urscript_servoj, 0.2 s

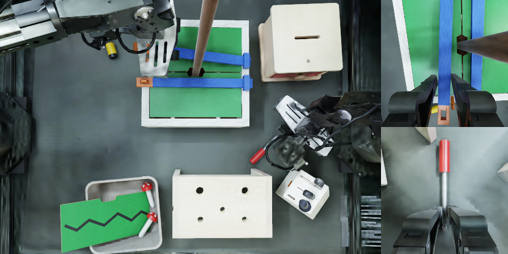R joints -16 -11 63 34 31 -89, 2 -241 14, -23 25 -94, 71 70 2, 7. L joints 23 18 -7 -3 71 -154, 173 26 139, 1 -12 -99, -100 5 -1, 20. Camera -2 3 701, 3 -3 -100, 0 -100 3
servoj([-0.2844, -0.1980, 1.0960, 0.5999, 0.5325, -1.5497]) # right
rq_move(227) # right
servoj([0.3992, 0.3185, -0.1273, -0.0465, 1.2444, -2.6911]) # left
rq_move(176) # left

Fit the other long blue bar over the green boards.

rq_move(255) # right
servoj([0.3907, 0.3140, -0.1190, -0.0536, 1.2445, -2.7267]) # left
rq_move(255) # left
